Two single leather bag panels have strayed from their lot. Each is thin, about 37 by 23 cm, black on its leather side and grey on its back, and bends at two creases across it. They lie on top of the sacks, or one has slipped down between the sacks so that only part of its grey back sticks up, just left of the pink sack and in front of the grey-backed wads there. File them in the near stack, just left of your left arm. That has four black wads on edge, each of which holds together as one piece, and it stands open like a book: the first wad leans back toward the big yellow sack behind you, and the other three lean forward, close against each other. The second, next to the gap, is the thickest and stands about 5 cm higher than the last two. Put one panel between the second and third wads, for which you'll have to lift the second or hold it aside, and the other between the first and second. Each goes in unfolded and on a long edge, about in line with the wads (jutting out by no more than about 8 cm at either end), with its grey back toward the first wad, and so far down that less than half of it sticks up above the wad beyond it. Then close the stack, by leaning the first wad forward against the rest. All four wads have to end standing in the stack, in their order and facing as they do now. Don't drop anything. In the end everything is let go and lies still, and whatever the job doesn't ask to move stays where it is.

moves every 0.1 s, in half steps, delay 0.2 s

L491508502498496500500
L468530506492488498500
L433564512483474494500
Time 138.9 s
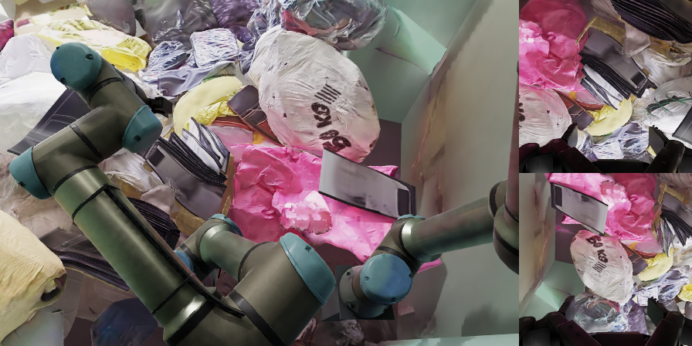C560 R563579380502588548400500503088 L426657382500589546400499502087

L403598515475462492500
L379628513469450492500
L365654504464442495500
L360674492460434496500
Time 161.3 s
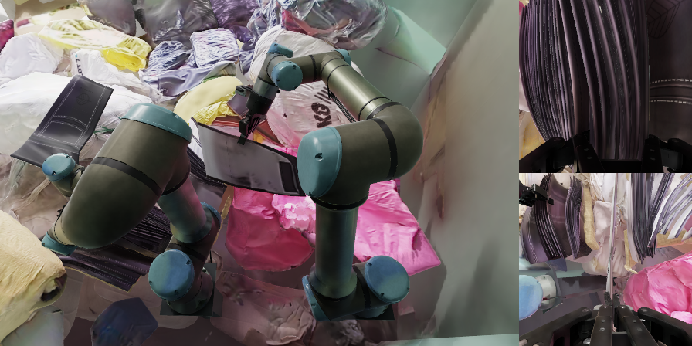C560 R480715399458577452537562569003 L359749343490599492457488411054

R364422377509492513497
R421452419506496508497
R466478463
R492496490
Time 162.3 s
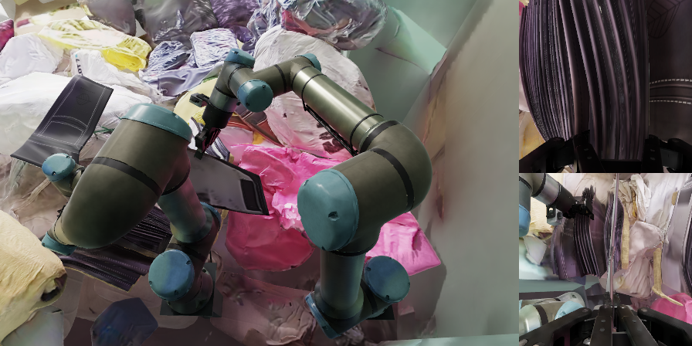C560 R450698374454578457528559576003 L359749343490599492457488411054

R253592465525492492497
R253590441523494498497
R319568441516496500497
R412534466508500500497
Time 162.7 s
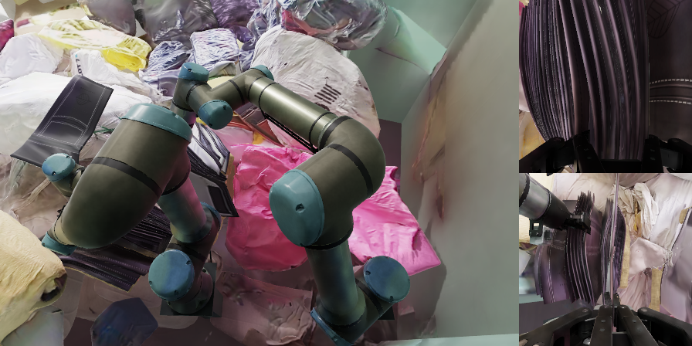C560 R417710371459584464527549583003 L359749343490599492457488411054

R477510492
hold
hold
hold
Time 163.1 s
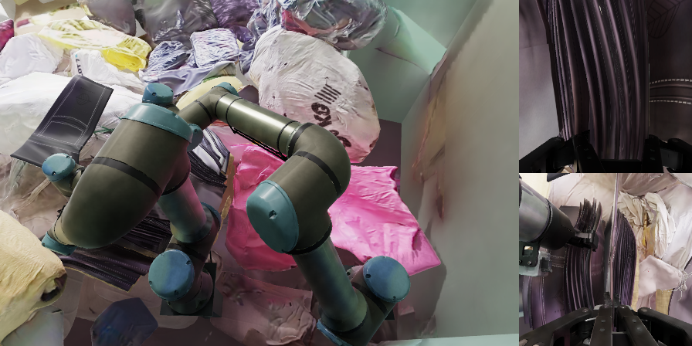C560 R400716365460586469526544586003 L359749343490599492457488411054

hold
R492512498498498501497
R487520495495498503497
R480526491495498503497
R483520494495500503497
R481522495
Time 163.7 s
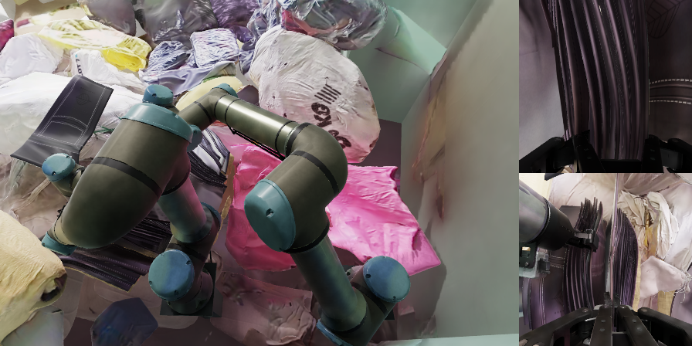C560 R399718364459585467525546585003 L359749343490599492457488411054

R478520499
R475522500
R474522498498500501497
R476522498
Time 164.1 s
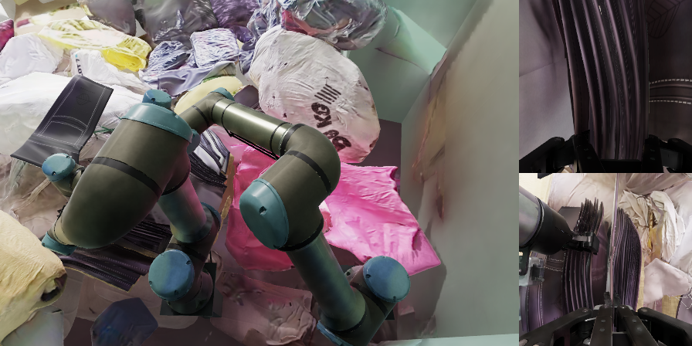C560 R395722364458584465525547585003 L359749343490599492457488411054

R474522498496500501497
R482516498
R482518500
R480518497
